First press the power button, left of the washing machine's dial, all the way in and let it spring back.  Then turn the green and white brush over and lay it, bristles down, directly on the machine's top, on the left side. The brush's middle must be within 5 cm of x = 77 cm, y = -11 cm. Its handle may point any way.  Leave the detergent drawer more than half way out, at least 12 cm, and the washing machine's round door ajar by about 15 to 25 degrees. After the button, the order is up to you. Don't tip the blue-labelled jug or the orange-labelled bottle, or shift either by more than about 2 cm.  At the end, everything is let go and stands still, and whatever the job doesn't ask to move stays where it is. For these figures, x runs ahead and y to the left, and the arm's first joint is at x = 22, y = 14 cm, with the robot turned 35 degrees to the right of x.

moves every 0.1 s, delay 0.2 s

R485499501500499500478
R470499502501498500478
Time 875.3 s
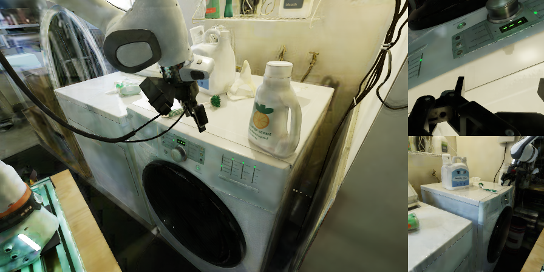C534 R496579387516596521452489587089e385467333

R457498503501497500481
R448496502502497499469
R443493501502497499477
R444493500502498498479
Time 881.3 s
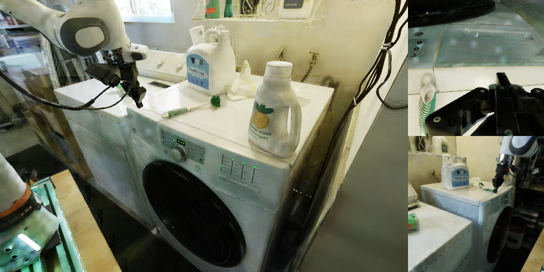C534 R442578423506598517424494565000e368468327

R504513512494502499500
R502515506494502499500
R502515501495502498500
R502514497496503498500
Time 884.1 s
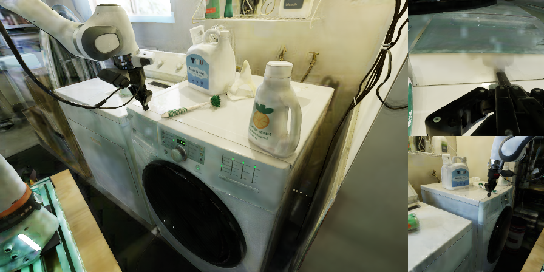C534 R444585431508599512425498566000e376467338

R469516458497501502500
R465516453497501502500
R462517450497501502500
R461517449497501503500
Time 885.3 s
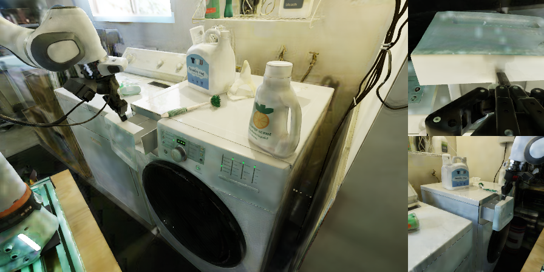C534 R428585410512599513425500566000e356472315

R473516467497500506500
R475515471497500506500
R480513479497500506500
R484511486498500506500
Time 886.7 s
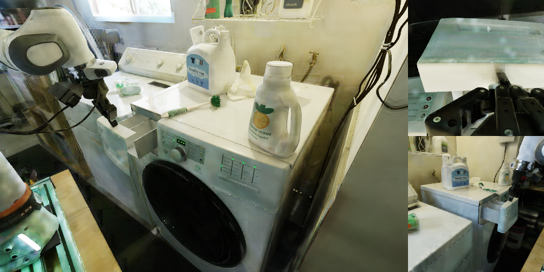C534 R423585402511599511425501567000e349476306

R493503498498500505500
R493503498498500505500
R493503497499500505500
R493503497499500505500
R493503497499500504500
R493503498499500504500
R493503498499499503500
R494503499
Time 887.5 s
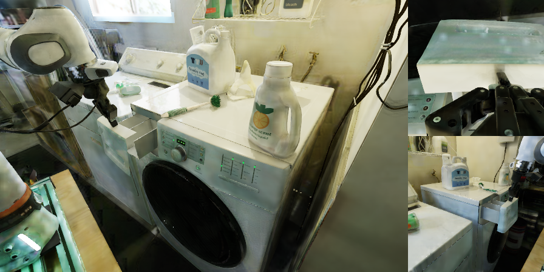C534 R423585402510599511426500567000e350476306

R495503499
R496503500
R496503500
R496503500
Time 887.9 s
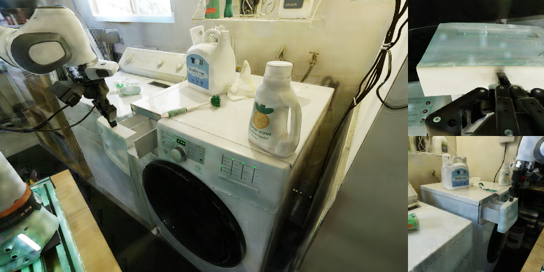C534 R422585401508599510426500567000e350476307

R496503500
R496503500
R496503500
R496503500
R496503500
R496503500
R500487502499500501500
R505472504498501500500
R518465512497504497500
R533460519496507493500
R543461522494509490500
R537471518494508491500
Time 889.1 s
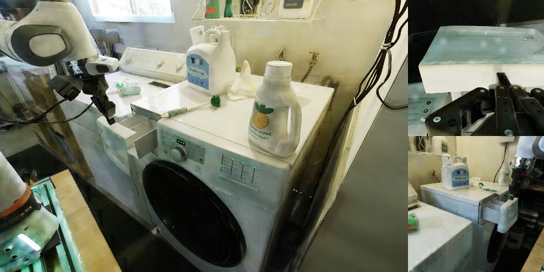C534 R422581402506600507427500568000e350475308

R539475520493509491500
R541475521492510491500
R546472523491511489500
R537475520493508491500
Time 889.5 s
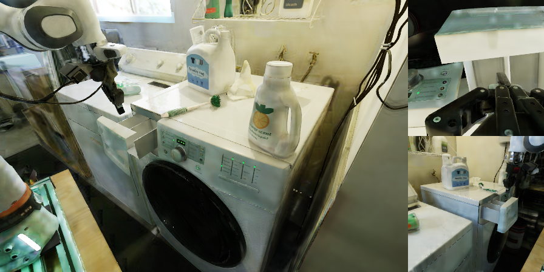C534 R432575406512599500433508574000e353472316

R539477523493508491514
R543479524492510490505
R548478526491511488500
R538481522494508490494
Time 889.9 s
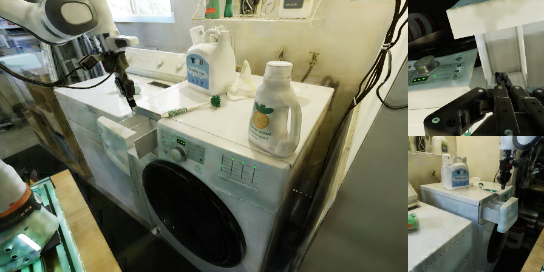C534 R441571410518598491440518578007e358469327

R539485525494509491506
R542486525493510490505
R548486528492511488500
R539487525494508490500
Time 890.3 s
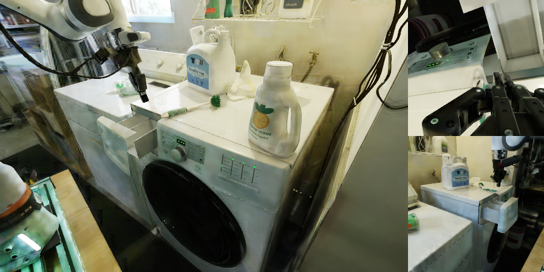C534 R452569415523596481449528581009e367468336

R540489527495509490508
R543489528494510490508
R548488530493511488505
R539488528495509490500
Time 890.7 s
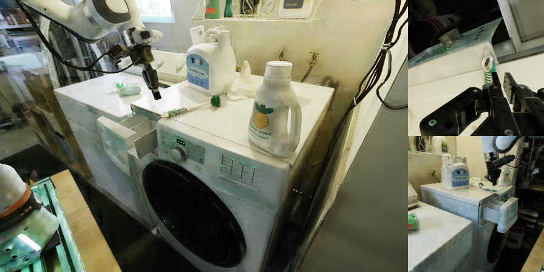C534 R462569419527592471459538583016e379468345

R541490530495509490506
R543490530494510490507
R546488532494510489506
R539489530496508490500
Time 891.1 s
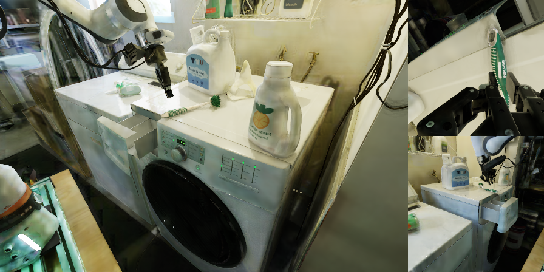C534 R472569424530587461470548582022e392472354

R535490530497507491507
R530489527497507491507
R528486525498506491505
R525486523498505491500
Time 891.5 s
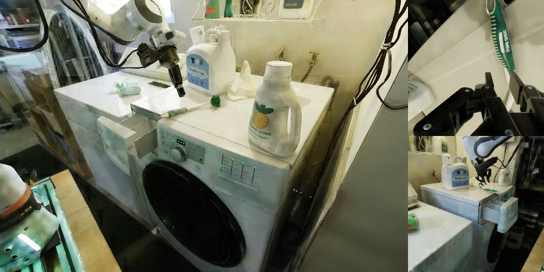C534 R482570428531582452479555581030e403478362

R523485521499504492500
R520485518499504492500
R518485517500503493500
R516485516500503493500
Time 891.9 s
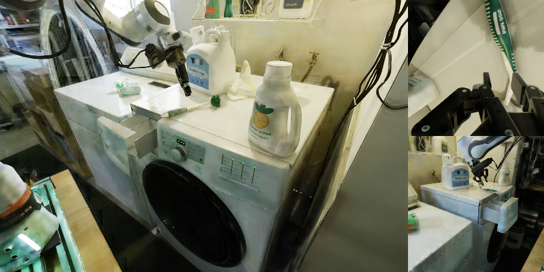C534 R488571432531579447486559579032e410484368

R516484515500502493500
R516484515500502493500
R513484514501501493500
R510484512502501494500
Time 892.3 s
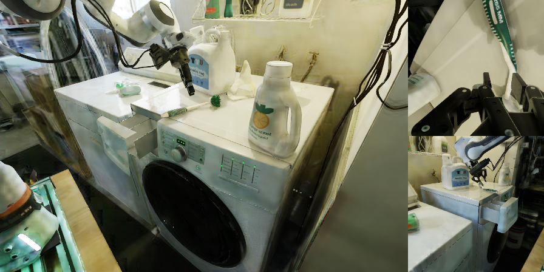C534 R491571433531577444489561578032e412487371

R508484511502500494500
R507483509502500494500
R506483509502500494500
R506483509501500494500
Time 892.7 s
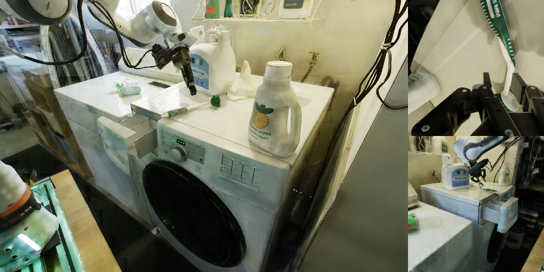C534 R492572435531577443490562578032e414489373

R504485507501500495500
R502490504501500497500
R501495501
R501498499
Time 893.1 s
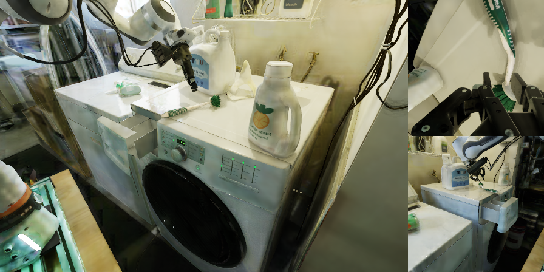C534 R494568437534576444493561579032e413489374

R501499498
hold
hold
hold
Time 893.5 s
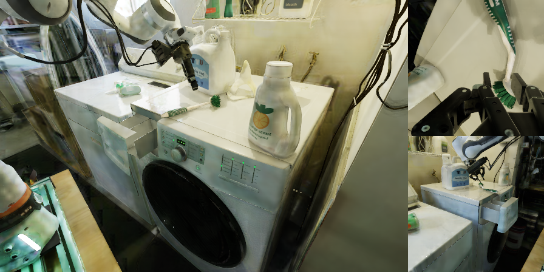C534 R494567437534576444494561579032e413489374

hold
R506512497
R511522496
R512525496
R514530497
R513530499
R512527499
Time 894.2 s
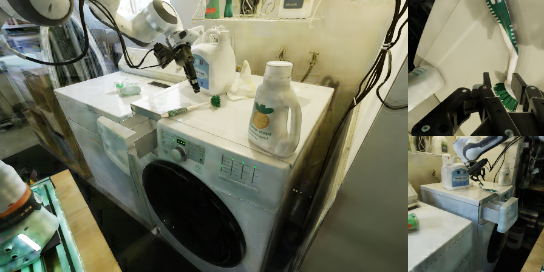C534 R496570435534575444494562579032e414490374

R510524500
R508519500
R506516499
R506515499
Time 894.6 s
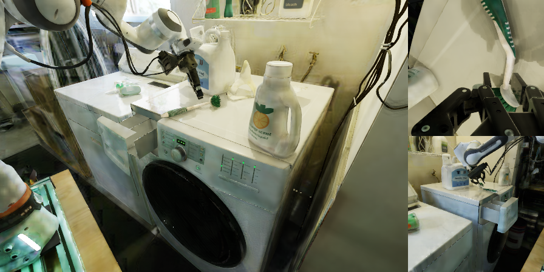C534 R499576435534575443494562578032e416492375

R505516498
R505517497
R505517496
R505515497
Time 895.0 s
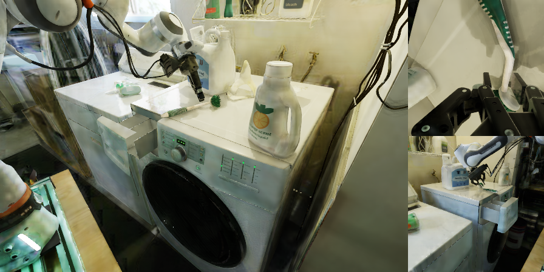C534 R500578434534575443494562578032e417492375

R504512499
R503510500
R502509501
R502509501
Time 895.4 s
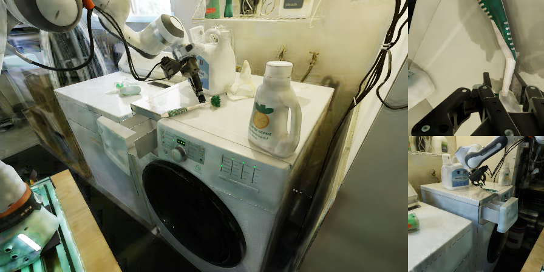C534 R501580433534575443494562578032e417493375

R502509501
R502507500
R501505500
R500502501
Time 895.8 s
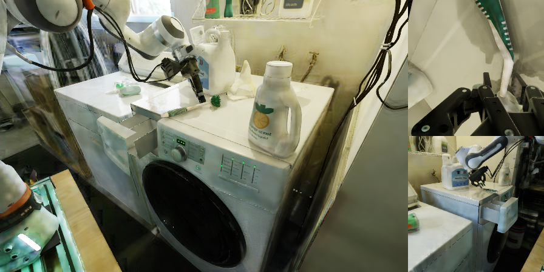C534 R501582433534575444494561579032e417493375

hold
R499500501
R499500501
hold
hold
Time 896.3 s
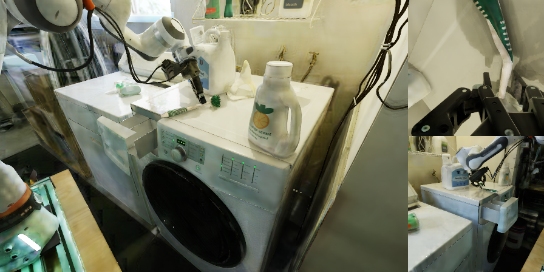C534 R502582433535576445493561579032e418493374

hold
R500504500500500500494
R500508500500500500494
R500509500500500500490
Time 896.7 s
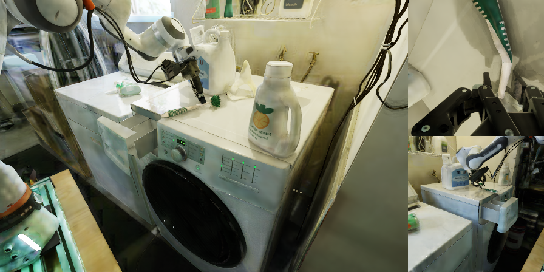C534 R501582433535576445493561579031e418493374

R500509500500500500495
R500509500500500500489
R500508499500500500493
R500508499500500500489
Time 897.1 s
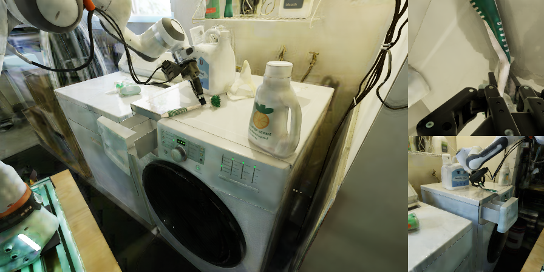C534 R501583433535576445493561579019e418493374

R500506499499500501494
R500506499499500501489
R499506499500500501489
R499497500500500501489
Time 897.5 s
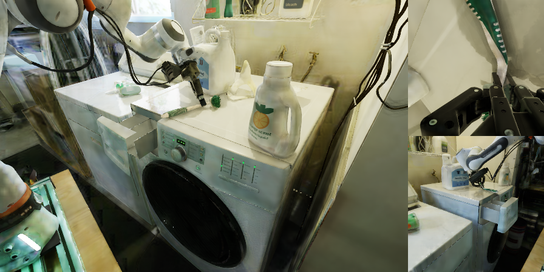C534 R501584433535576445494561579011e418493374

R499488500
R495473504
R492457508
R492458508
R491464506
R492475503499500503490
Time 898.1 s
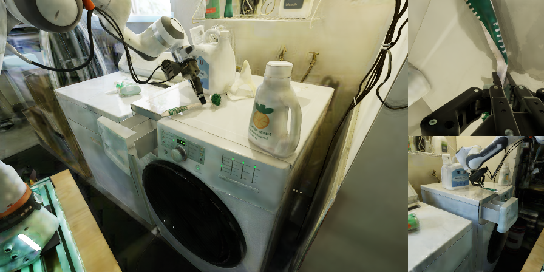C534 R502581434536576445494560580011e417492374

R493483500498500503490
R494486499498500503490
R495488500499500503490
R497490500
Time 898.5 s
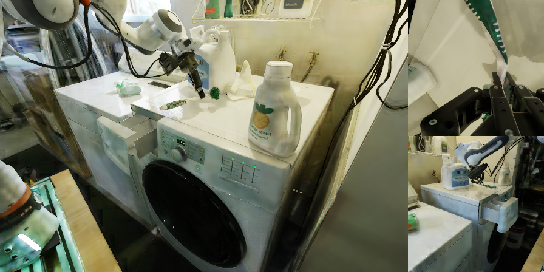C534 R500576435536575445494560579011e416491374

R499494500
R501497499
hold
R501502499
